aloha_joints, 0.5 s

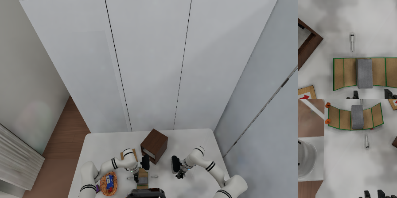R joints 32 78 -107 -99 -106 -92 130, 291 -209 154, 0 24 -97, 100 0 0, 18. L joints -64 -100 126 84 116 92 -159, 298 66 130, -1 -5 -100, -100 -2 1, 53. Camera -48 -35 1271, 69 -1 -72, -4 -100 -3
[-1.111, -1.754, 2.192, 1.464, 2.022, 1.614, -2.775, 0.88, 0.552, 1.367, -1.871, -1.729, -1.843, -1.598, 2.278, 0.31]

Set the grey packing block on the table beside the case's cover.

[-1.103, -1.818, 2.205, 1.461, 2.102, 1.656, -2.780, 0.90, 0.552, 1.366, -1.870, -1.729, -1.843, -1.597, 2.277, 0.31]
